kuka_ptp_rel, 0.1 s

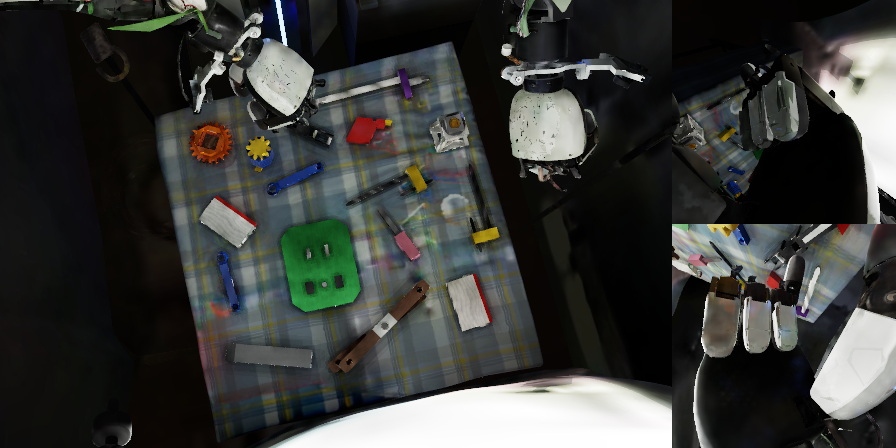R joints -36 -62 21 -100 -33 15, 252 -59 40, -30 13 -94, -65 -76 10, 62, tips 37 119 73, 39 31 81, 22 77 8, 37 76 -6, 51 75 -20. L joints 13 -35 45 48 35 41, 426 318 133, -8 2 -100, 98 -19 -8, 61, tips 44 -113 70, 41 -25 73, 27 -70 9, 41 -69 -5, 55 -66 -17. Camera 666 -52 1104, -19 5 -98, 23 97 0

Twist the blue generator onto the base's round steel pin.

R: PTP_REL {A1 -0.68, A2 -0.32, A3 -0.06, A4 -2.31, A5 -1.86, A6 -2.37}
R: GRIP(60.4)
L: GRIP(59.5)
